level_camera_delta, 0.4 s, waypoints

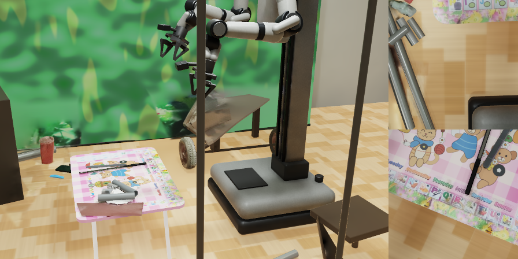R -110 362 1919, -43 83 -36, -64 1 77, 89. L 12 436 1559, -28 96 -7, -26 -1 97, 89. Base. Camera 857, 0 34 94, 100 0 0

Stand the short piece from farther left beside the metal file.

R500500500500501500500 L501500500499500501499 B519498494
